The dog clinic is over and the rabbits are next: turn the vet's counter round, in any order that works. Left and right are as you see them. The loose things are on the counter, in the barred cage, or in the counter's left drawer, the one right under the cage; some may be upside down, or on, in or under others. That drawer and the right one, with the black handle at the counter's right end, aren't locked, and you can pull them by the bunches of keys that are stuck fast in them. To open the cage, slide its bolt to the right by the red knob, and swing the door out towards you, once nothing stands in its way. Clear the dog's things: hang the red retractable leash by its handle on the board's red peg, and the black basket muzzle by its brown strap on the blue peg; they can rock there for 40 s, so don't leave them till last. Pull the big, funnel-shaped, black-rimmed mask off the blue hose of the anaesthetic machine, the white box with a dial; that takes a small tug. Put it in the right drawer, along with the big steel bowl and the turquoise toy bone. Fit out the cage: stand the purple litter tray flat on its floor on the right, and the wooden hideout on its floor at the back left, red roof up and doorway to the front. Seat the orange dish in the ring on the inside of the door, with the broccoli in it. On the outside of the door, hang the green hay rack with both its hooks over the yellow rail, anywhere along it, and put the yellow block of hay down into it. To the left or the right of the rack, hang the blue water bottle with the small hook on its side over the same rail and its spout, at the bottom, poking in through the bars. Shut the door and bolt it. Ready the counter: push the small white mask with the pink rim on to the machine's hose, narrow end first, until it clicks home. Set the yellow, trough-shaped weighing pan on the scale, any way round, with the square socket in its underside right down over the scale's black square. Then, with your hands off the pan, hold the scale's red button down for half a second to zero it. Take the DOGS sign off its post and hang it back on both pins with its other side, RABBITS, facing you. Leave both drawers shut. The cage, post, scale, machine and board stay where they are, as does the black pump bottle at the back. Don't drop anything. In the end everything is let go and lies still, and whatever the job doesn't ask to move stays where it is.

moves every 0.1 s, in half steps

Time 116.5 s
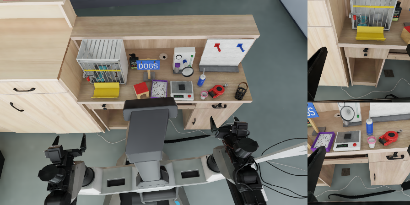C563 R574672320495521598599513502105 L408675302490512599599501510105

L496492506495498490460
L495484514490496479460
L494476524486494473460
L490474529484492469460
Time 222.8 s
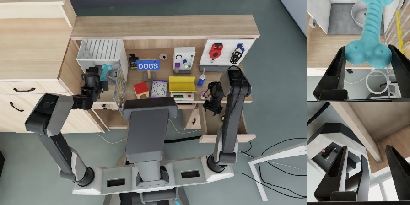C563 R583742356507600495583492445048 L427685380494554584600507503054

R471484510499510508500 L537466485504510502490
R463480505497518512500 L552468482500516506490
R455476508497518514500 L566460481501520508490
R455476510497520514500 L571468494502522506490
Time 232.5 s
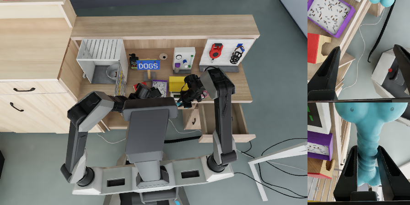C563 R535735366456590501517509402023 L496704355547575547551520416070

R548512502500506494490 L456474496504486496500
R562514501501504492490 L444470497504482496500
R576516504501508490490 L432464497506480495500
R552512502500508494490 L456470500506486495500
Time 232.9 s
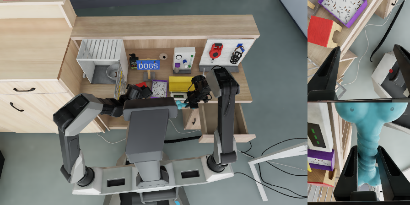C563 R546737366461592503515509401023 L486698354544572554561521423070

R550510498498506496490 L454476496504486496500
R563512495498504494490 L444472496504482496500
R579516492499508492490 L430464496506480495500
R555512492498506494490 L456470500506486495500
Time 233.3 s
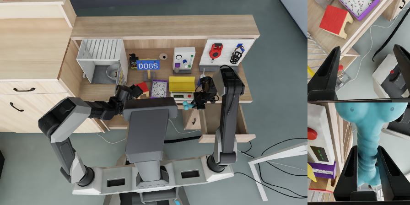C563 R557739365465593504512509401023 L476692353540569561569522431070

R551510488498506494490 L454476498504486494500
R559510485499504492490 L442476497504482494500
R576514482497508492490 L428470498506478495500
R551508490498506496490 L454476500504484494500
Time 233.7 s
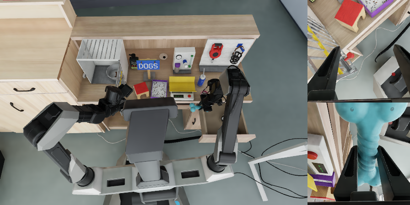C563 R568741363469595504510508401023 L465687353535565567577521440070

R549508484498506496490 L452482498504484494500
R558510477496504494490 L438482497505480492500
R573512472497508492490 L424478494505476492500
R550508480498506494490 L450482498504484494500
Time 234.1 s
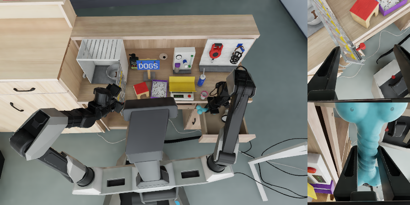C563 R577742359472596504509506401023 L455685352530563572584518449070

R548512476496506494490 L450486496504484494500
R556518472496504494490 L436488495505478492500
R569522465495508492490 L422486492507474491500
R546516476496508494490 L452488496504484494500
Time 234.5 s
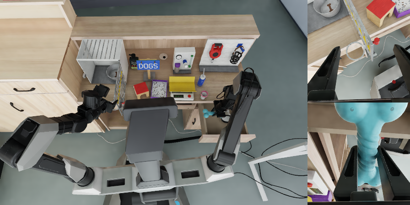C563 R588746354478597502505504400023 L442681351522558579592516463070

R540524477496506494490 L452494494502484494500
R544536473497504492490 L440494493505480490500
R555546462495506490490 L425494490507476491500
R551554462495506488490 L425496490507474491500
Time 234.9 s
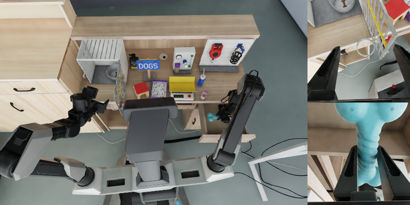C563 R597752350485599502504503400023 L431680349514554583597511476070

R543558465495506488490 L428500492505474490500
R533556469495504490490 L436500493503478490500
R522544474495504494490 L452500494503484492500
R514538479496504494490 L460498497502488494500
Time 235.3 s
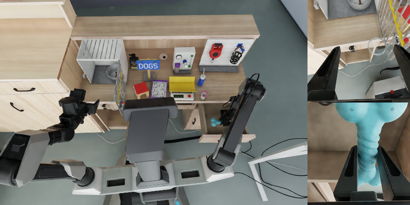C563 R604761346492600501501501400023 L420680348507552585599506489070

R511534485496502494490 L466500497502488496500
R509530487496502496490 L468498497502488496500
R507526489498502496490 L474500496502492496500
R507522491 L478500498502494496500
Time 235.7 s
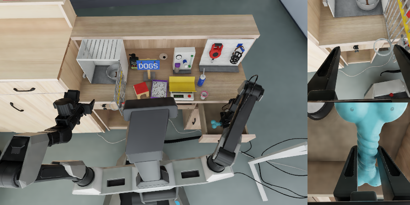C563 R605766344496600501501501400023 L414680347503551586600503495070

R505518488498502496490 L482500499500494496500
R505518490 L484500499500494498500
R505516492498500498490 L484498499502494498500
R505516492498500496490 L484500499502494498500
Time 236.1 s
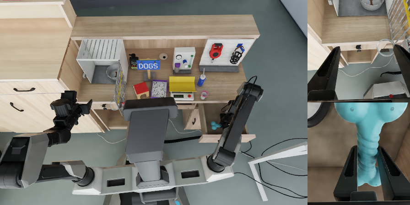C563 R606769343498600500500500400023 L411680347500550586600502499070

R504512494 L488500499
R500506494 L496500500
R500502496
hold
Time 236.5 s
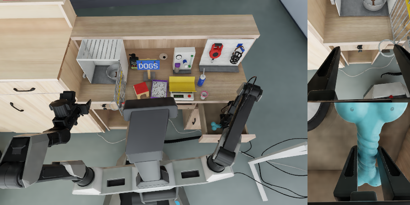C563 R607770343499600500500500400023 L410680347499550587600502500070

hold
R500518498500502500490
R498530498502502502490
R494532496
R496528498
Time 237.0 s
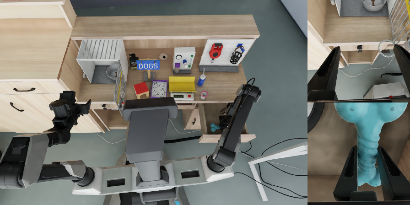C563 R606774342499600500500500400023 L410680347499550587600501500070

R498524500
R498522500
R498514500
R500512502
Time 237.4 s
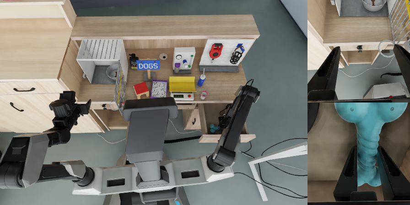C563 R606778341499600499499499400023 L410680347499550587600501500070

R500514504
R500516504
R498516502
R498510502
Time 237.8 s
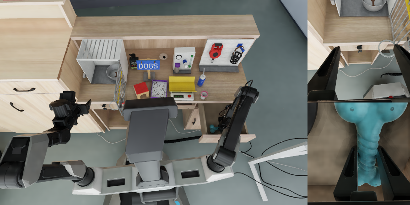C563 R607780341499600500499500400023 L410680347499550587600501500070

R498506502
hold
hold
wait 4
R500502502500500500514 L506518525500510500460
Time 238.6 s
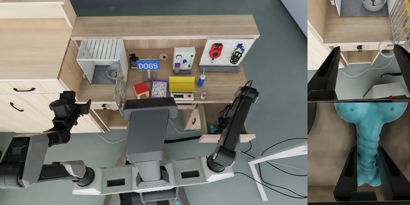C563 R606780341499600500499499400024 L411680348501549587600501499063

R500500502500500500514 L512536547502518504460
R500500502500500500511 L505540539498514504468
R500478500 L507542537498514504487
R500460500 L510540549502518506495
